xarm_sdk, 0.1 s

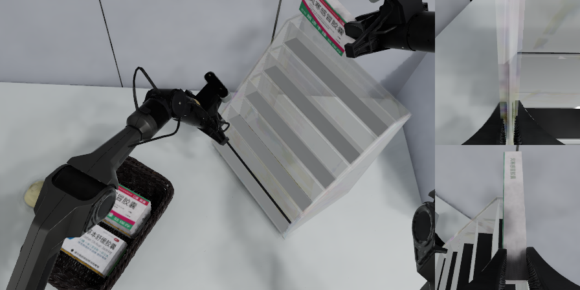R 513 -267 409, 69 41 -59, 56 -83 8, 17. L 522 -43 81, 34 -51 -79, -83 -56 1, 4. Camera -20 -7 897, 50 -3 -86, 1 -100 4
right.set_servo_cartesian([513.0, -266.9, 409.4, 172.7, -53.2, 39.9])
right.set_gripper_position(144)
left.set_servo_cartesian([521.6, -42.7, 81.1, 179.0, -37.8, -55.0])
left.set_gripper_position(34)

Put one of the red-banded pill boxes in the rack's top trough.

right.set_servo_cartesian([515.0, -266.9, 389.2, 174.8, -51.0, 38.4])
right.set_gripper_position(120)
left.set_gripper_position(0)
